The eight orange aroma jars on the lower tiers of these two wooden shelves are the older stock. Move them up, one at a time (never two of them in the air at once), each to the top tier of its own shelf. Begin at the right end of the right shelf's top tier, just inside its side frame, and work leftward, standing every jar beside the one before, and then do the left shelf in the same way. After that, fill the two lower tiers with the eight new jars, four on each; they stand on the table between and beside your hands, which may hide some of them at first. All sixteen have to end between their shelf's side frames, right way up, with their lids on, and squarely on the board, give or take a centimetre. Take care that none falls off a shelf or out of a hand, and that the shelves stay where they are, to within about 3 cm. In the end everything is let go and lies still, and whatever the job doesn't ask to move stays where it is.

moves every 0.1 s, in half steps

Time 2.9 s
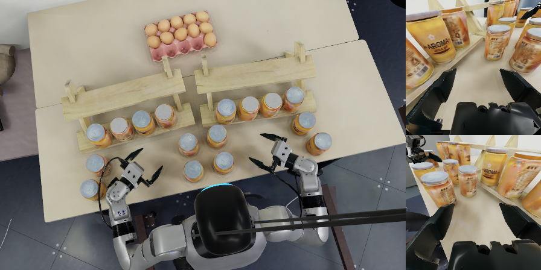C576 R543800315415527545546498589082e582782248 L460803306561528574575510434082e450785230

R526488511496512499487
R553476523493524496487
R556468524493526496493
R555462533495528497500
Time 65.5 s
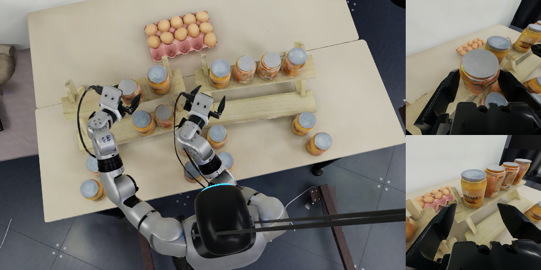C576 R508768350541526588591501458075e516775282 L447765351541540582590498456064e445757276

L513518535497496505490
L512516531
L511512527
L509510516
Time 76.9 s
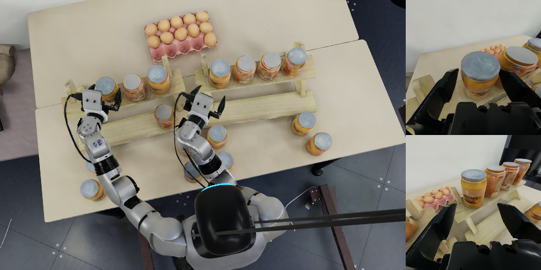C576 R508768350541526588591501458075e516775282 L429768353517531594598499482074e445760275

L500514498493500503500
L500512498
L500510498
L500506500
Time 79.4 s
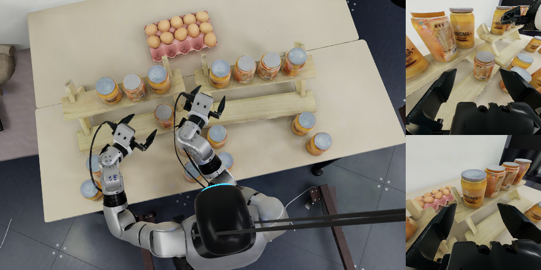C576 R508768350541526588591501458075e516775282 L457780329556528578581500442081e443778254

L520508500500508498500
L516506499500506498500
L514506501500506498500
L514504501
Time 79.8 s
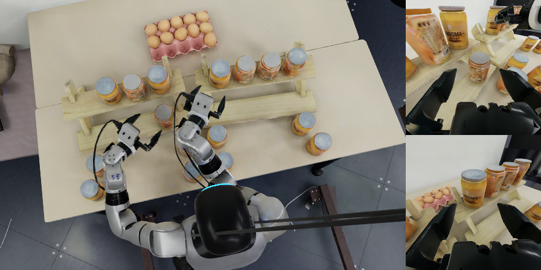C576 R508768350541526588591501458075e516775282 L461781329560527575578500437081e443779254

L514504501500506498500
L510506500
L504504501
L498504500
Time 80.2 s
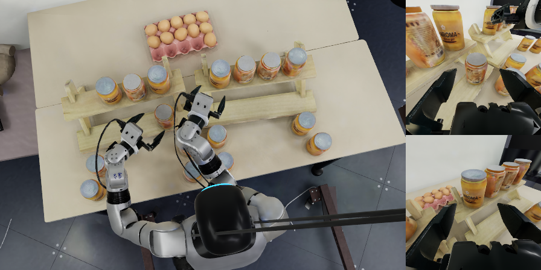C576 R508768350541526588591501458075e516775282 L463781330562527573576500435081e444779255

L496502499
L496500499
L496502499
L496502499
L496500499
L496500499
hold
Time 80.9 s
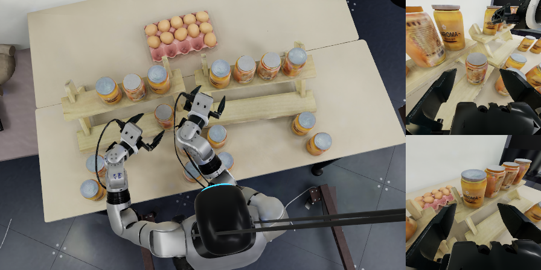C576 R508768350541526588591501458075e516775282 L463781330562527574577500436081e444780255

hold
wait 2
L515518519
L529536538
L526532532
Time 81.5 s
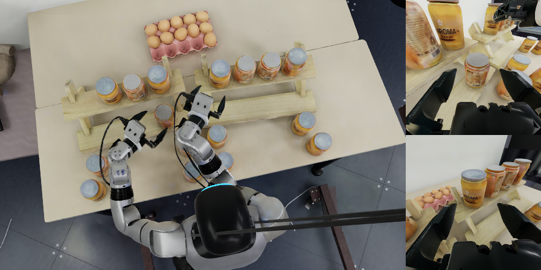C576 R508768350541526588591501458075e516775282 L466785333562526574577498436081e446781257

L525532529
L528532534
L528530534
L521526527
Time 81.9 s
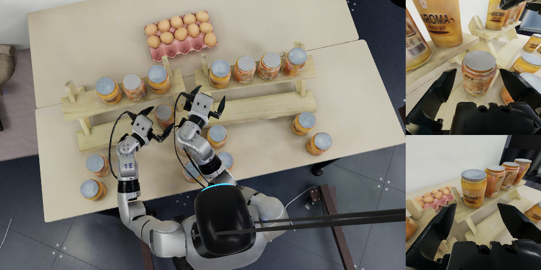C576 R508768350541526588591501458075e516775282 L469789338562526574577498436081e449782261

L513516517
L510508510
L507502505502502502460
L507498504502502502460
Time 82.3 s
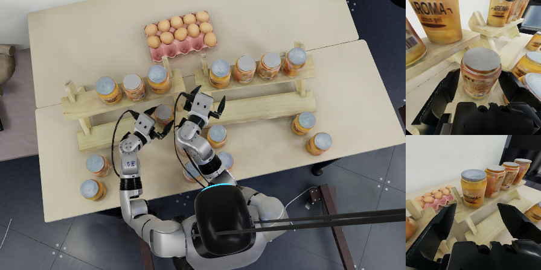C576 R508768350541526588591501458075e516775282 L471792340562527574577499436065e450783262

L507496504502502502460
L505496503502500502460
L505496503502500502460
L505496503502502500460
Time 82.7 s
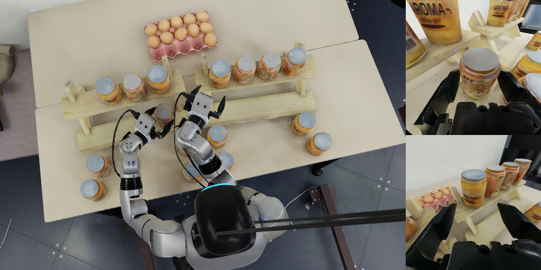C576 R508768350541526588591501458075e516775282 L471792340561527574577499436064e450782263

L504472501
L504450501
L502414500
L502388500
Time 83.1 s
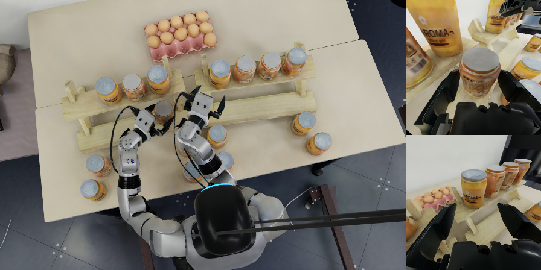C576 R508768350541526588591501458075e516775282 L471783340561529573577501436064e449779265

L500380498
L501384496
L501426496
L499468496
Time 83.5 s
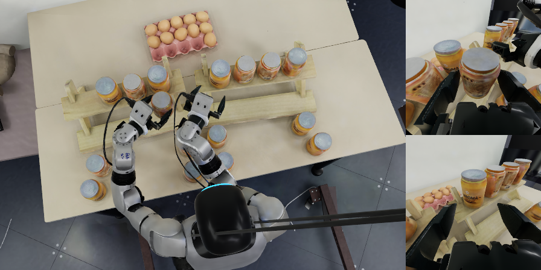C576 R508768350541526588591501458075e516775282 L471767341562528573576501436064e446772270

L499494496
L498490498
L498490500
L498492500
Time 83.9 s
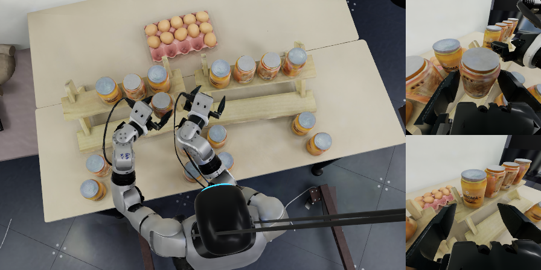C576 R508768350541526588591501458075e516775282 L471767340562528573576500436064e446772270

L498492500
L498494500
hold
hold
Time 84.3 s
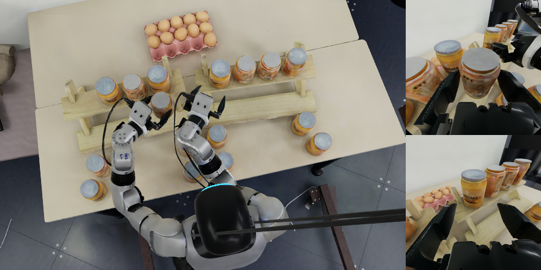C576 R508768350541526588591501458075e516775282 L471766340562528574577500436064e446772270

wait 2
L471500492500488500490
L442500484500478500490
L423500478500472500490
L423498476500470500490
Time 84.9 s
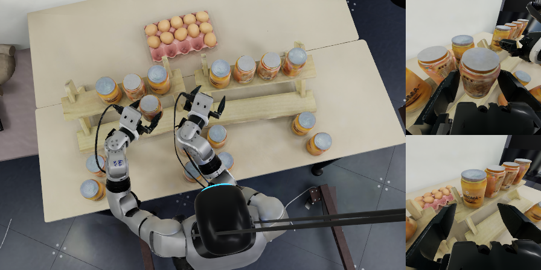C576 R508768350541526588591501458075e516775282 L463767338554528580583500444064e444772266

L421496478500470500490
L423496478500470500490
L420498482500470500490
L420500482500470498490
